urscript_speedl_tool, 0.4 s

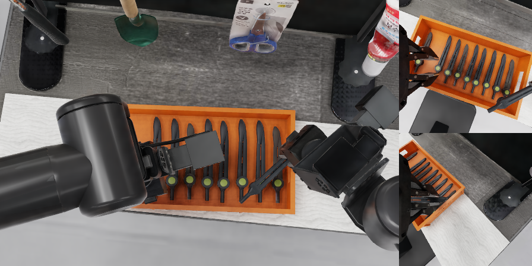R 150 856 144, -16 97 19, 66 25 -71, 13. L -78 882 118, 8 99 11, 28 9 -96, 30. Camera 950, 0 98 21, 100 0 0

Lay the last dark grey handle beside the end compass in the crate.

speedl(in_tool([-0.093, -0.095, 0.025, 0.00, 0.00, 0.00]), a=5) # right
rq_move(255) # right
speedl(in_tool([0.024, 0.025, -0.060, 0.36, 0.57, -0.32]), a=5) # left
rq_move(180) # left
